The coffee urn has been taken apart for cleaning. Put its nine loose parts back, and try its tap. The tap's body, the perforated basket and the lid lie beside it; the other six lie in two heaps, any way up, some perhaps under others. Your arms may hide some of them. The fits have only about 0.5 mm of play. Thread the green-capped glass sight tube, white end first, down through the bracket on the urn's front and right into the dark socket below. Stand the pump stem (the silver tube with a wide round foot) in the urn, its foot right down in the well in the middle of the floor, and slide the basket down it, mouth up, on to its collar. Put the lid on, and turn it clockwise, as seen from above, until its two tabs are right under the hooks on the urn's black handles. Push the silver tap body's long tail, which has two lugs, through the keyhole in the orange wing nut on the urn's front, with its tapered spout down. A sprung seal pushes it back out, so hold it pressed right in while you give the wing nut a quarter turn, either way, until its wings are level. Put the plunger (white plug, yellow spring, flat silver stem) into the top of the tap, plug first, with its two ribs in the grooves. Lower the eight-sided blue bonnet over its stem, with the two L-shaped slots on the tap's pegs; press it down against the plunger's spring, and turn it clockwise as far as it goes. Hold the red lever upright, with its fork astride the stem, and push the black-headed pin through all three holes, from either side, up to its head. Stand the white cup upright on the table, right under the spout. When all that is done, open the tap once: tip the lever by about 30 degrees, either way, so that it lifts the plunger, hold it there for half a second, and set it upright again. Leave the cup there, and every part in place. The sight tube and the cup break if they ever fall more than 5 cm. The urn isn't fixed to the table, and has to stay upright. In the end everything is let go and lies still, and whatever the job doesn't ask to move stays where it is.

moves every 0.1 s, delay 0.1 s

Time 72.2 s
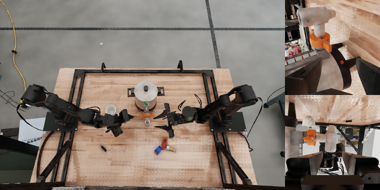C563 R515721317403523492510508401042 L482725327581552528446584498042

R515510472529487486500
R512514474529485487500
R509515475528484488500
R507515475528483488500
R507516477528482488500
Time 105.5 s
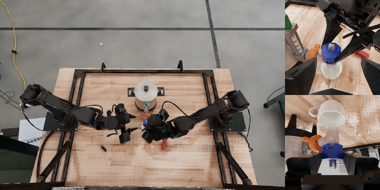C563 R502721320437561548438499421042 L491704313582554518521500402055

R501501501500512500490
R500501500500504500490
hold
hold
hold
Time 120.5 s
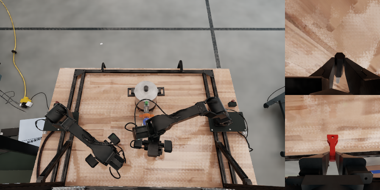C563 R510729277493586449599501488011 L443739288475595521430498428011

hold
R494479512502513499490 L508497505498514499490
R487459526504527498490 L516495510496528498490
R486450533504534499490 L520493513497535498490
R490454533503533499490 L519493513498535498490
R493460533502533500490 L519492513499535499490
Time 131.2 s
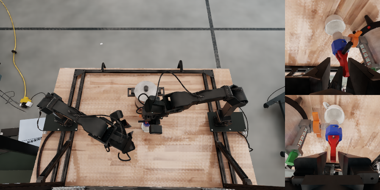C563 R503706319450586502502504400023 L485700304547581534463484591021

R511482499
R515474499
R519469499
R520468498
R512480499
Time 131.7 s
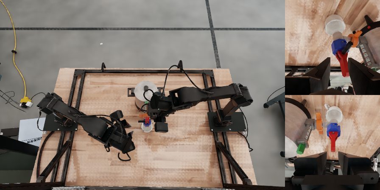C563 R509695319450586502502504400023 L485700304547581534463484591021

R504494500
hold
hold
hold
hold
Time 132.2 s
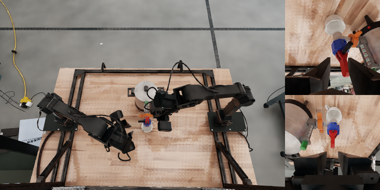C563 R512692318449586502502504400023 L485700304547581534463484591021

hold
hold
hold
hold
hold
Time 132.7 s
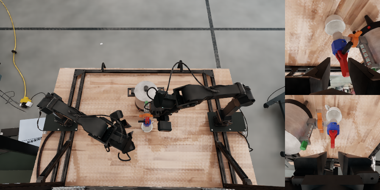C563 R511692318449586502502504400023 L485700304547581534463484591021

hold
hold
hold
hold
hold
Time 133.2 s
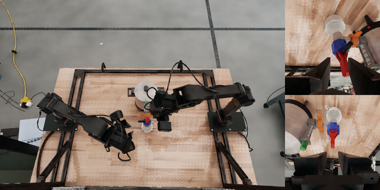C563 R511692318450586502502504400023 L485700304547581534463484591021

done
